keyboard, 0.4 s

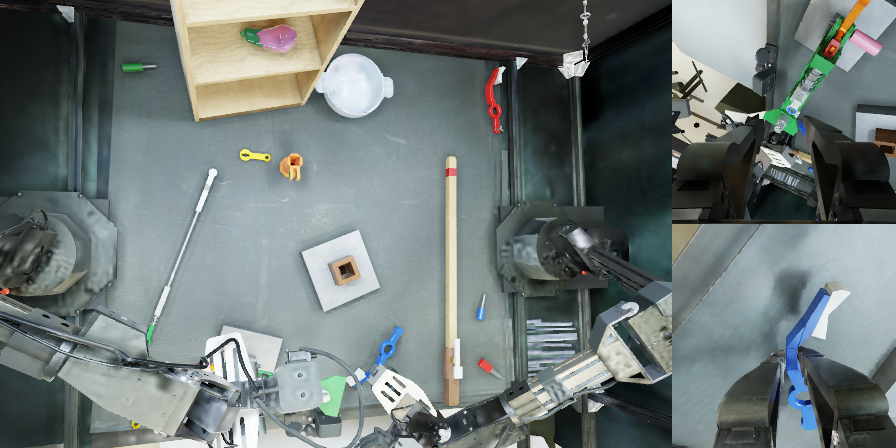R 299 819 -223, -19 96 20, -72 -28 64, 8. L 51 623 -197, 43 85 -30, -10 38 92, 31. Camera 850, 25 96 7, 97 -26 0

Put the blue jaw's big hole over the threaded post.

R> d12 r83 w23 k2 q1 j5 x8 L> d45 r57 w7 k22 q17 l15
